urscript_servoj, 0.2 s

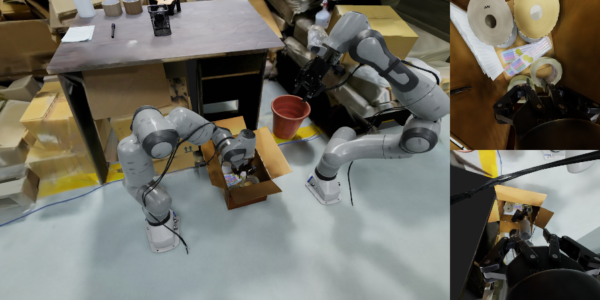R joints 38 -57 -2 -123 23 80 -55, 129 -248 592, -8 46 -88, -99 -17 0, 61. L joints -55 5 -23 -138 4 142 119, 95 -7 118, 0 1 -100, -33 -95 -1, 35. Camera -572 286 1195, 62 -18 -76, -27 -96 0
servoj([0.6704, -0.9985, -0.0351, -2.1524, 0.4008, 1.4047, -0.9615]) # right
rq_move(76) # right
servoj([-0.9657, 0.0844, -0.4074, -2.4126, 0.0642, 2.4832, 2.0726]) # left
rq_move(153) # left

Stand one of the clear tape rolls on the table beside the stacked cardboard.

rq_move(73) # right
servoj([-0.9655, 0.1460, -0.3999, -2.4130, 0.1065, 2.5423, 2.0582]) # left
rq_move(154) # left
